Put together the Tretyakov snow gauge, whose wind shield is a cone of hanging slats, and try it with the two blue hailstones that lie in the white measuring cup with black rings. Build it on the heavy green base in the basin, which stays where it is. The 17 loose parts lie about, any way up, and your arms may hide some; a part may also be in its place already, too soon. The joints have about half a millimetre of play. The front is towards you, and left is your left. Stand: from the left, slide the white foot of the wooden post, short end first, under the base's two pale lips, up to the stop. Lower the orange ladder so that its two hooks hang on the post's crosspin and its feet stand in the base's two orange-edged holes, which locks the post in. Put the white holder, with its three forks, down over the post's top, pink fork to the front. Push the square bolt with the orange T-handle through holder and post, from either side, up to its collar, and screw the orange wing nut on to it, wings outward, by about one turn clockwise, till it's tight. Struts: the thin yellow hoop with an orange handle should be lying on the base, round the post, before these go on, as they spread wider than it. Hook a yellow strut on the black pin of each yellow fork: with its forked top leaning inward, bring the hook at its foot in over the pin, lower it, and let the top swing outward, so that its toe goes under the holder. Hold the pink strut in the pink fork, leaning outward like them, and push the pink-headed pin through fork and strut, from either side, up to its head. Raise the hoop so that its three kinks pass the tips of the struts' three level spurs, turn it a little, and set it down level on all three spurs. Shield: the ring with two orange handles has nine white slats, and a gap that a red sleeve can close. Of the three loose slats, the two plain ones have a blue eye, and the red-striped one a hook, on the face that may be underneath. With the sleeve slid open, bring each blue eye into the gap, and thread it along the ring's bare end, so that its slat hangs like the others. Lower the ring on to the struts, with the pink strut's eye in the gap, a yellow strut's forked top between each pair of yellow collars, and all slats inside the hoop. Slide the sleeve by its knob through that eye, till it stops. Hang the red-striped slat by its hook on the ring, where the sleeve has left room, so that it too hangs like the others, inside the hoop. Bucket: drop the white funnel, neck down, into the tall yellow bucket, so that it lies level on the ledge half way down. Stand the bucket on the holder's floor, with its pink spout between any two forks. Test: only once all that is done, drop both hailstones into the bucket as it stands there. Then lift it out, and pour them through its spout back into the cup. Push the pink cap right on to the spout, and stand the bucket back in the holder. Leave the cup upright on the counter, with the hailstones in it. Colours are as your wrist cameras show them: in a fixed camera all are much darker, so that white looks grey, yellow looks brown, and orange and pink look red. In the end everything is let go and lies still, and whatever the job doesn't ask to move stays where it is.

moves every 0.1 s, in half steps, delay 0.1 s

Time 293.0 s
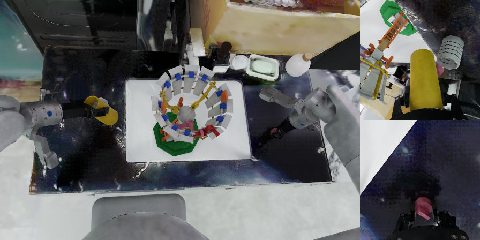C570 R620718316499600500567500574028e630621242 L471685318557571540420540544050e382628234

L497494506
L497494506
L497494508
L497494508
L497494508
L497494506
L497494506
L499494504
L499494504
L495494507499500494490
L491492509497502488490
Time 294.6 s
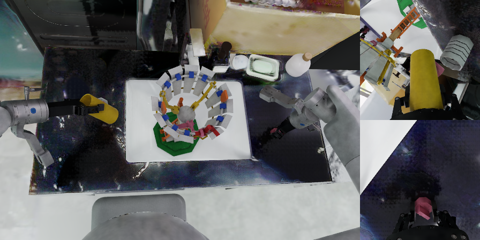C570 R620718316499600500567500574028e630621242 L468685320574556537433560544050e381630229

L478512505494498470490
L481514506496498470490
L482516504496498470490
L484516502495500472490
L486512504497500474490
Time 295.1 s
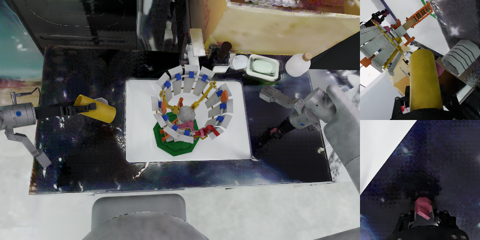C570 R620718316499600500567500574028e630621242 L464687320587534536452578541050e381633229

L493506509488494485490
L497504510477488497490
L503494512476488499490
L503488512476488499490
L502488514476488499490
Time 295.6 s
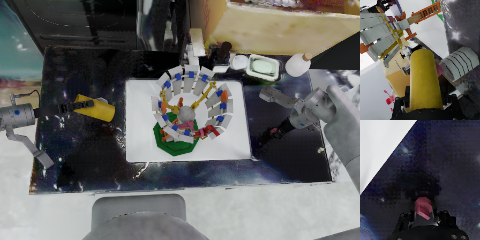C570 R620718316499600500567500574028e630621242 L463689322587532537458588522050e381634230

L502488514476488499490
L502490514476488499490
L503490512476488499490
L504490514474488499490
L504492514474490499490e503506512
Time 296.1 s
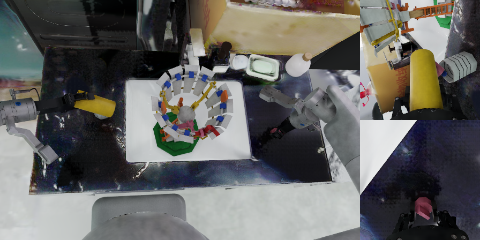C570 R620718316499600500567500574028e630621242 L463688325582541539458590493050e381633231

L502494516474490501490e504508514
L500496516474490501490
L502494516474490499490
L500494518474488499490
L500496518474488501490
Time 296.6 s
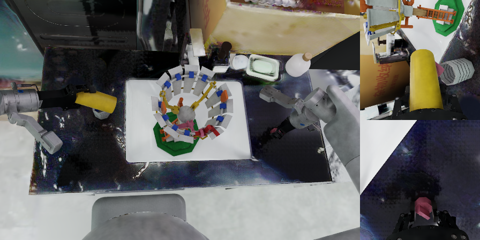C570 R620718316499600500567500574028e630621242 L463688327579551534461585465050e382634235

L500494516474490501490
L500494516476490501490
L500496516476490501490
L501496510488494501490
L501494508
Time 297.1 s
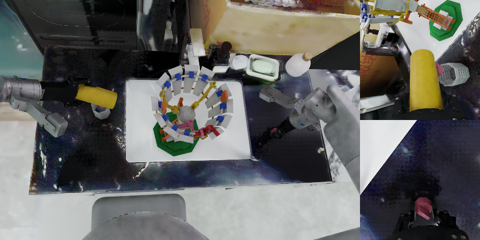C570 R620718316499600500567500574028e630621242 L463688330576559529465574442050e384633240

L499496504
L499496504
L498496502
L498496502
L498496502
L498496502
L498496502
L498496502
L498496502
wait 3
L506492497508504513490
L511486495515508524490
L521474491522510532490
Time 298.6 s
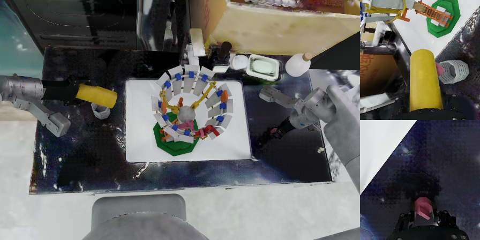C570 R620718316499600500567500574028e630621242 L463687331572563530459573445050e384631241

L521474489525508537490
L527470491518506544490
L532470494508504549490
L541464493512510549490
L541464491516516548490
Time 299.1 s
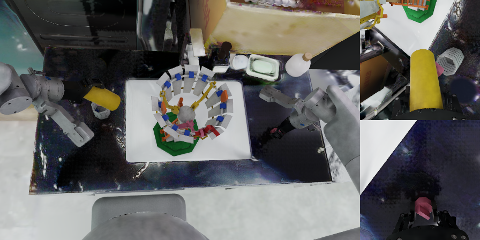C570 R620718316499600500567500574028e630621242 L468682329544582537429557458050e386626245

R502480498 L536466479523530535490
R502458498 L531468472527544521490
R483424510502498504490 L518476468526548511490
R468404516505496507490 L516476468525548507490
R446394523507494511490 L514476468525548505490
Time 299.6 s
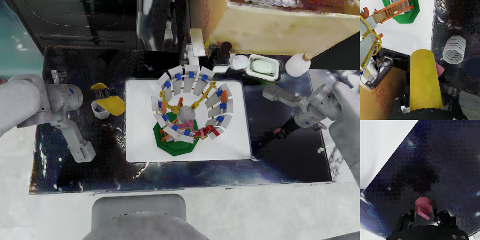C570 R619710314499600498567502575028e631620240 L476674323537582543410542497050e388622248

R431394525508494515490 L514476468525550505490e484516466
R420396524508490515490 L512478466525548507490e486518469
R416400521508488515490 L516478466525548505490
R411404517506488515490 L516478466523548505490
R411404517506488515490 L514478466523548505490
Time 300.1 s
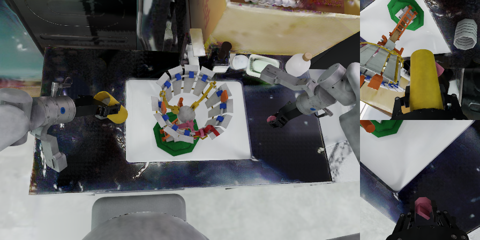C570 R601687316485599500561509579028e630615239 L480668314553575541418532548050e384625240

R411402517506486513490 L514478466525548505490
R408406509506486513490 L514480466525548507490
R408410503504486514490 L516480466523548507490
R405416500502486514490 L516478466523548505490
R405422498501484512490 L514476466523548505490
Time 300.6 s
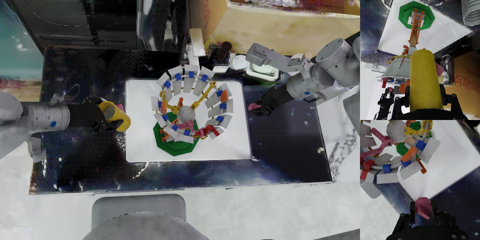C570 R577666317471596499550516585028e626603244 L484662305565570530448512585050e382626236

R401424494501484512490 L514476466525550505490
R398428488499484512490 L516476468525550505490
R397432485498484512490 L514478470525548505490
R397442479495482511490 L516478470525548505490
R392450475495482511490 L516478468525548505490
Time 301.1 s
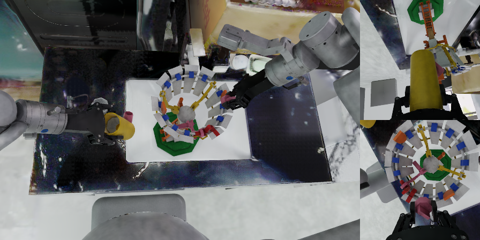C570 R552649314460591492536524590028e618593251 L488656296571569514492489599050e382624236

R389460469495482509490 L514478468523546505490
R389468465493482509490e450460532 L515480472523544505490
R388482459491480507490e446462535 L513482478519538506490
R392492459492482503490 L510486481515530504490
R400514456491484505490 L508490487512522502490
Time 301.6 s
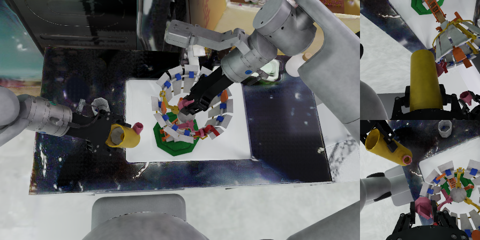C570 R524642305454586479520533592028e608586259 L491652288570571499531471590050e384621241

R410534457490484503490 L507492491508516501490
R437546465494488501490e463496529 L505494495504508500490
R458550473498494500490e474496517
R478542483 Le500482496
R480530484 Le499478494
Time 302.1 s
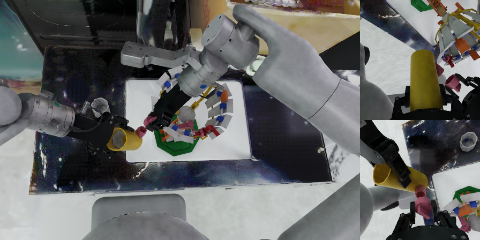C570 R507651298454584471512538592028e600586267 L492650286570571496539467586050e385620242

R487514490
R493500493e490490499
R496496497e492488497
R498494498
R496494497
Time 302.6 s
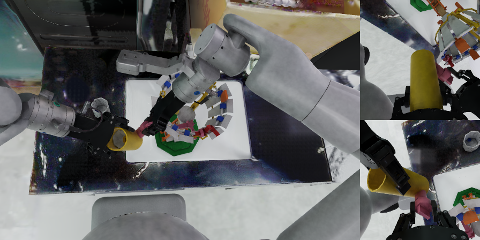C570 R506655296454584471512538592028e599586268 L492650286570572496539466586050e385618242

R496494497
R496494497
R496494497
R498494498
R498496498
R498496498
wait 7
R500498500500498496490
R498498500499498494490
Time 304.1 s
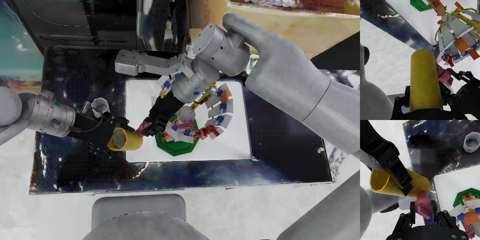C570 R505654296454584471511538592028e598585268 L492650286570571496539466586050e385618242

R498502502
R500506500e489480491
R500506502e487478490
R501506506
R498504502
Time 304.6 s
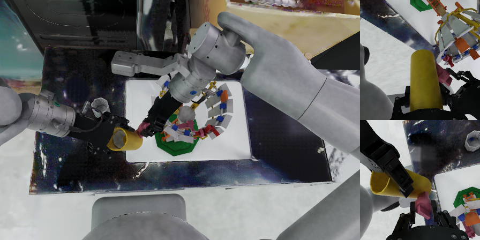C570 R505654296456585470511538592028e595582267 L492650286570571496539466586050e385618242

R496502500
R500504498
R502506498e497490492
R502504500e495490493
R500506500
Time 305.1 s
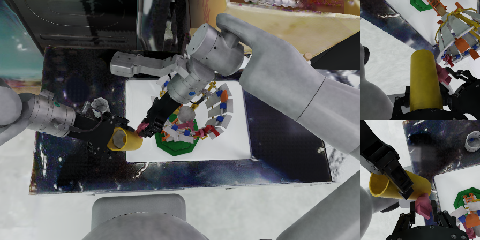C570 R504655296456585470511538592028e594581267 L492650286570571496539466586050e385618242

R498504500
hold
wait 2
R500506500502502502490
R500510498502502504490
R500512496
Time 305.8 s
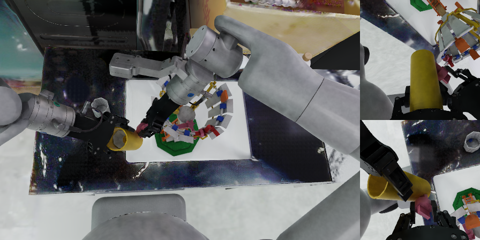C570 R504656295456585471511537592028e594580267 L492650286570571496539466586050e385618242

R498512496
R498508496
R500504498
R500504498
R500504498
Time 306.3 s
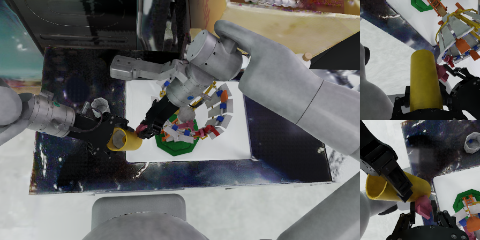C570 R503657295455585472511537592028e595581267 L492651286570572496539467586050e385618242

R500504498
R500504498
R500504498
hold
R500504498
R500504498
R500504498
R500504498
R500504498
R500504498500500500514
R500504498500500500510
R501504496498500500507
R501502494 L498504500
R499502494 L498504500
R500502496 L498504500
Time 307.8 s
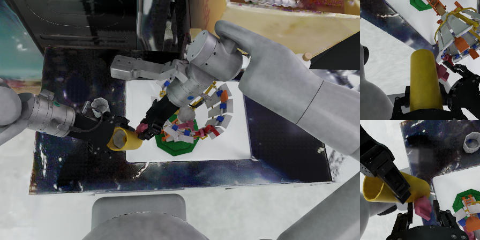C570 R503657295455585472512536592036e595581267 L492650286570571496539466585051e385618242

R500500496 L498504500
R500500496 L498504500
R506488501 L498504500
R513476506
R534462518502502502500 L498504498
R551454522504504503500 L498502498
R578476527511514509500
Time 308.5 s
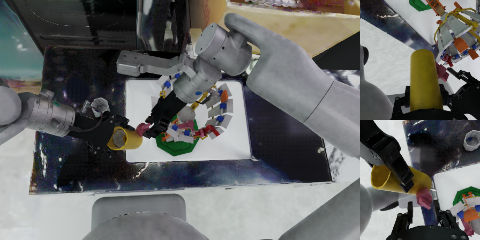C570 R508652296454584471511537592036e599582264 L492650287570571496539466585051e385618242

R600500526514520512500 Le500484496
R612512522514522516500e622588426 L509482505498492502490e507474505
R610512523516524518500e617612421 L516462514496484502490
R605518521515526522500 L538450530493472505490
R605522521517524522500 L556448545487458506490
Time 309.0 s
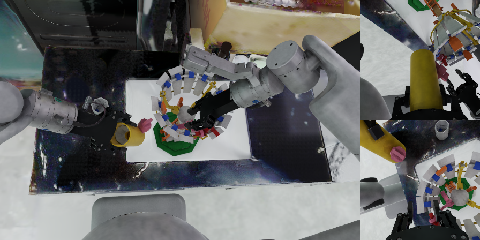C570 R534654303443581491523526594036e621598247 L495645289569572501531469590050e387613244

R605520521517526522500 L566454548487452506490
R603520521517528524500e540640400 L569462550487450508490
R601522522519528524500e520634403 L571476550485450508490
R603530521517528524500 L573484549485450508490
R593534517515526522500 L572500547483450506490e589446555
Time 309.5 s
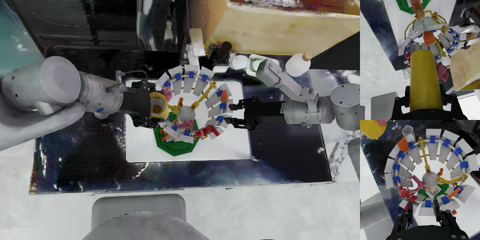C570 R561660310430569519540515590036e633627224 L511636303560577522487483598051e402603261

R583530518514526518500 L573510551483446508490e598406528
R560526515512520515500 L574528559481438510490e616384512
R546524512510518513500e490516455 L577542569481432512490e640384505
R525516505505510507500e497496472 L571570572482432514490e650412510
R512516497 L565588567486438514490e650456520
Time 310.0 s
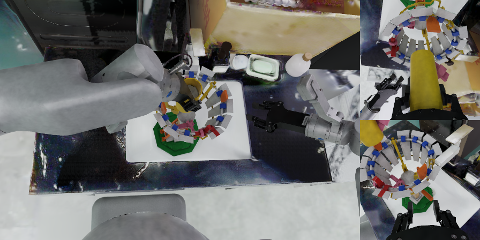C570 R576665314427556539553511584036e631641209 L530641315545583532445498583051e425588269

R502506498 L537604536493468511490
L514610512497490504490
L500602500
L499584494e496556531
Re502486498 L501560494e493550527
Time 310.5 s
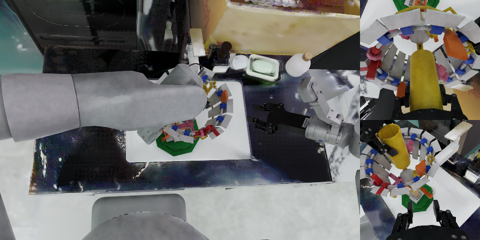C570 R577666314427556540554511584036e631640208 L536665323533587537428498569051e443588275

Re504484498 L503546494
R502506498 L501522496
R502504500 L500510496
hold
hold
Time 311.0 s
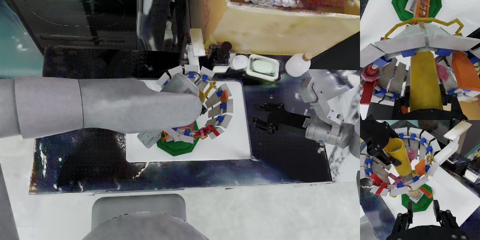C570 R577666314427556540554511583036e631638208 L537672322533587536428499569051e442595279

hold
L500504498
L500508498
L500510498
L500510498502500498490
L500508498502498498490
L498510498500496500490
L498510498498494502490e501516508
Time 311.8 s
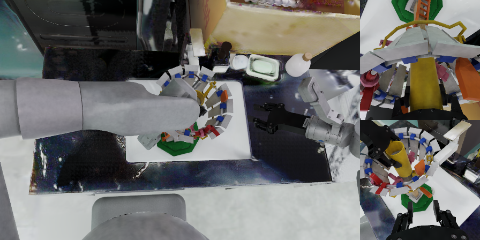C570 R577666314427556540554511583036e632638208 L537674322533587537427499568051e442596279

L500510496498494500490e501520508
L503510496500494498490
L502510498
L501508496498502500490
L502508498498506500490
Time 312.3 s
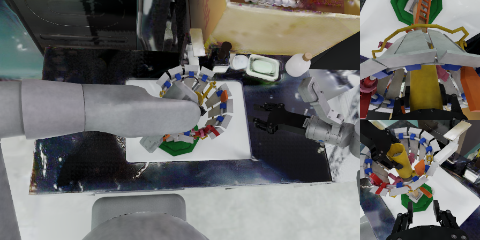C570 R577666314427556540554511583036e632638208 L536677322531587539424499565051e442599280

L500506500500508500490
L498508498500508500490
L498506498500508500490e489520505
L498506498498508500490e491522507
L500506498498506500490
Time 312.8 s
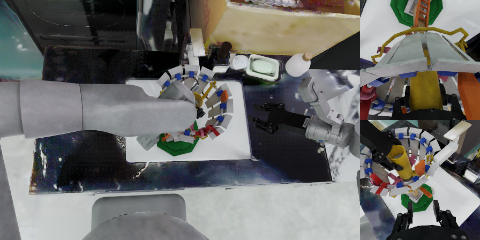C570 R577666314427556540554511583036e632638208 L536678322534587536429498570051e441601281

L500506500500506500490
L500508500500500500490
L498510500
L500510498500494500490
L502510498500494500490
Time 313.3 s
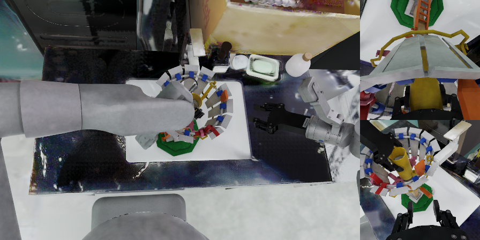C570 R577666314427556540554511583036e632638208 L536680322534587536429499571051e440603282

L502508498e500514504
L500504498e499512504
L500504498
L498504498
L498504498
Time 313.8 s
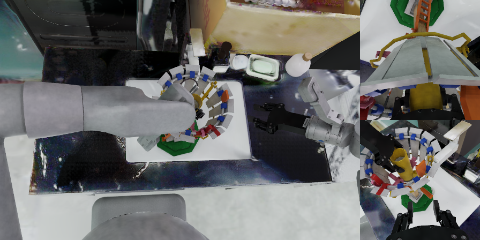C570 R577666314427556540554511583036e632638208 L537681322534587537428499569051e440605282

L498504498
L498504498
L498504498
L498504498
L500504498
hold
hold
L498502498
L498502498500500500514
L500504498500500500510
L500504498498500500508
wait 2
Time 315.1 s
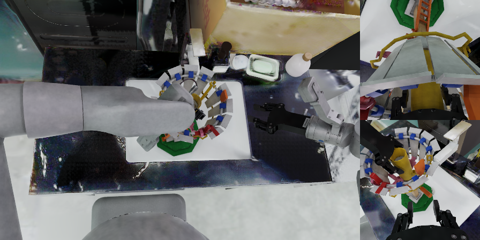C570 R577666314427556540554511583036e632638208 L536681322534587537428499569059e440605282

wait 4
L495484493
L488468487
L481446490
L477434491502496500500
L463426513492484499500
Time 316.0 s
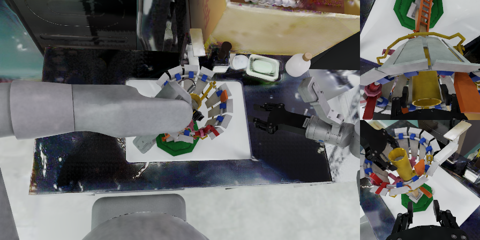C570 R577666314427556540554511583036e632638208 L534675319533588535428500569059e437601280

L450424532484476498500e474474483
L428426557479464495500e466482484
L415436561473458491500
L407452564470454490500
L405468564470452488500
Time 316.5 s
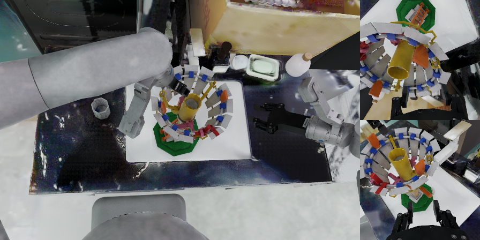C570 R577666314427556540554511583036e632638208 L517659328528593524412515545059e430596276

L405488560470452486500
L402500558472452483500
L402520554473452481500
L402532552475452479500
L401550551475452477500
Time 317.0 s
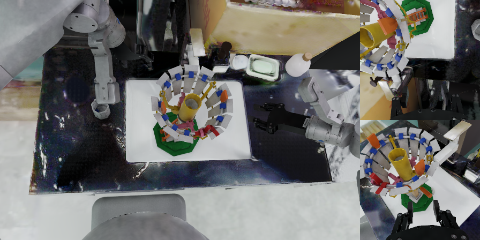C570 R577666314427556540554511583036e632638208 L494659341536593511407536498059e422599274

L404564552479454476500
L419570542483462480500
L431570533488468483500
L454560520493480489500
L469554512495488495500
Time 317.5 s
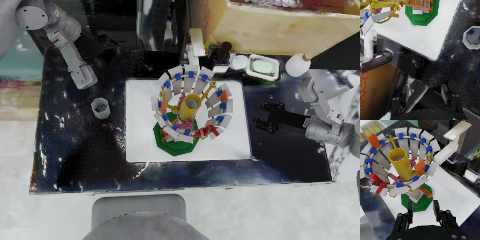C570 R577666314427556540554511583036e632638208 L474675352549587511421549463059e413610273

L489528505498494498500
L492510503
L496498502
L498498502
hold
L498498502
L498498502
L498498500
L498498500
L496498502
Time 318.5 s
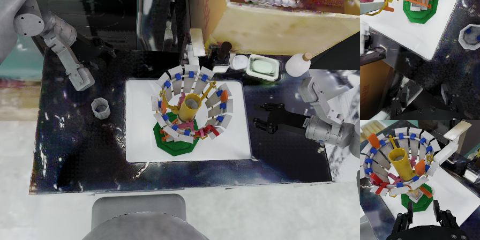C570 R577666314427556540554511583036e632638208 L472680352550586511424550459059e412614273

L496496502
L496496502
hold
hold
hold
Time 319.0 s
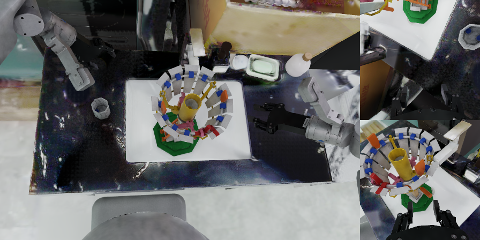C570 R577666314427556540554511583036e632638208 L472680352550586511424550459059e412614273

hold
hold
hold
hold
hold
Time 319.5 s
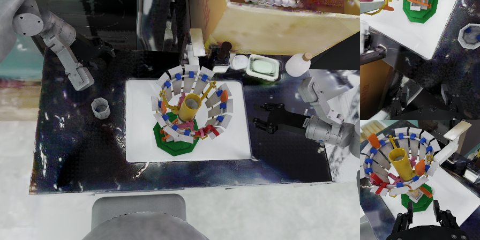C570 R577666314427556540554511583036e632638208 L471680353550586512424550459059e411614273

hold
hold
hold
hold
hold
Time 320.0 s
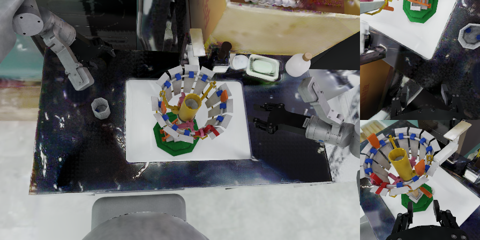C570 R577666314427556540554511583036e632638208 L471680353550586512424550459059e411614273

done
